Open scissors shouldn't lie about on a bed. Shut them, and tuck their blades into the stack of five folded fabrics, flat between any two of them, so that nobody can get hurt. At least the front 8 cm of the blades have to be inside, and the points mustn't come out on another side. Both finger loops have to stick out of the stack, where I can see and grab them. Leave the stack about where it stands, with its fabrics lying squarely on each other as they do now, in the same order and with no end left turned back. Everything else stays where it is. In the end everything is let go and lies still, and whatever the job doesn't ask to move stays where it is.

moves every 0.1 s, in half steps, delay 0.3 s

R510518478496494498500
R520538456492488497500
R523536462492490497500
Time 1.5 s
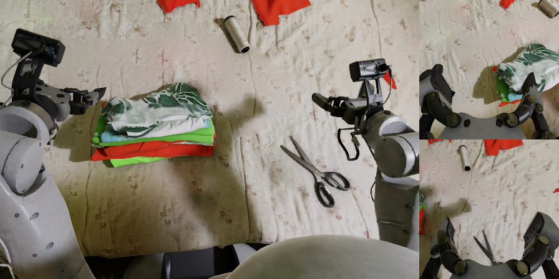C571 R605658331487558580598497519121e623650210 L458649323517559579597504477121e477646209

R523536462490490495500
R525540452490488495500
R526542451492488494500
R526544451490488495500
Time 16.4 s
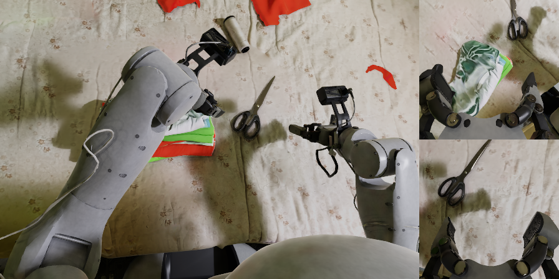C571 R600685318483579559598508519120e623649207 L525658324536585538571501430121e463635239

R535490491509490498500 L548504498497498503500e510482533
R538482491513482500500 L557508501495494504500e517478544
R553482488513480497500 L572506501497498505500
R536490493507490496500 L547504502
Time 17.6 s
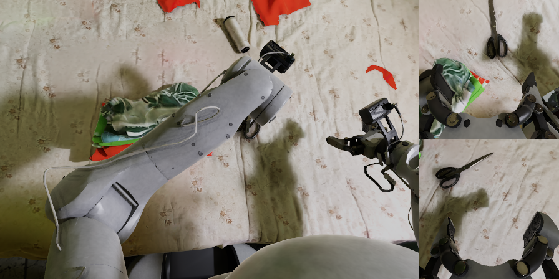C571 R620676314463565566587500550120e642641197 L557668325526591533577501437121e478628258

L515558503498494504500
L517556501497494503500
L517558501496492501500
L514554498497494503500
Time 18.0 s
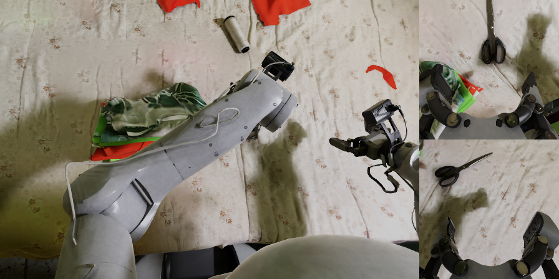C571 R621676313462565566586499550120e642640196 L562679326523592533581501441121e483628258

L510536499498496501500
L509528498498496501500
L507528499
L509526498498498501500
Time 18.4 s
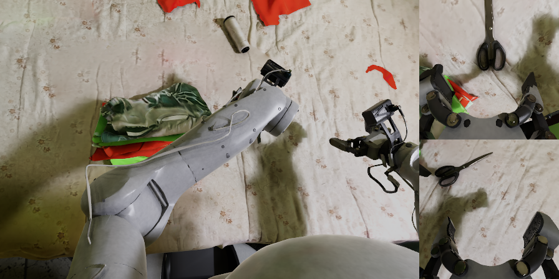C571 R621676313462565566586499550120e643640196 L565689327521592533583501445121e489629257

L507522499498496501500
L507518499
L504516499
L502514499498498501500
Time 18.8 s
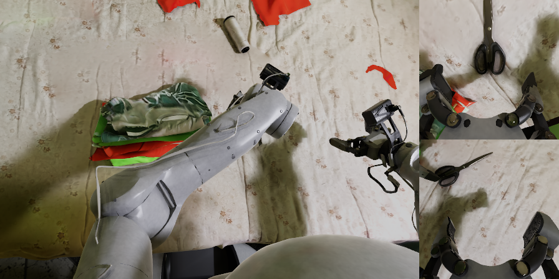C571 R621676313462565566586499550120e643640196 L567694327519593533585501447121e492630257

L504514499
L506514500
L503510497
L500506497
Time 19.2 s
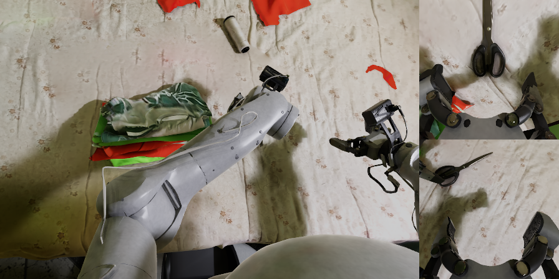C571 R621676313462565566586499550120e643640196 L567697327518593532586501448121e494630257

hold
hold
hold
L502508499496500501500
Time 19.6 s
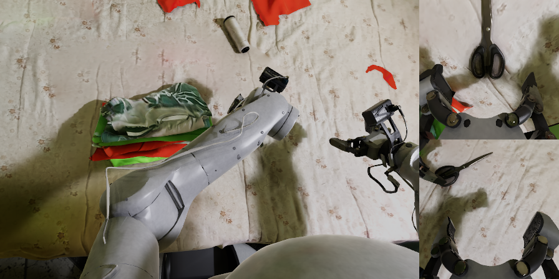C571 R621676313462565566586499550120e643640196 L568698327518593532586501449121e495630257

L500514497494500502500
L500508500494500502500
L500508503495500504500
L500510503495500504500
L498510501494500502500
L498510501494500502500
